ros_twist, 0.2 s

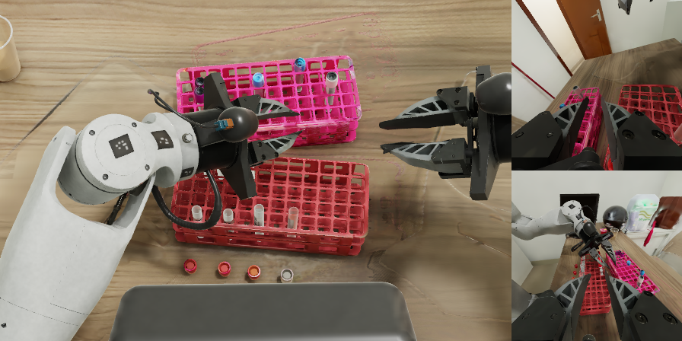R 371 -140 216, 17 89 -42, 98 -18 0, 30. L 442 -42 130, 44 -79 -43, -88 -29 -36, 25. Camera 6 -4 859, 45 1 -89, 0 -100 -1

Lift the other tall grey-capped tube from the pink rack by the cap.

right_twist: {linear: {x: 0.021, y: -0.022, z: 0.034}, angular: {x: 0.00, y: 0.00, z: 0.00}}
right_gripper: {position: 0.030}
left_twist: {linear: {x: 0.170, y: -0.039, z: -0.033}, angular: {x: -0.53, y: 0.78, z: 0.66}}
left_gripper: {position: 0.026}
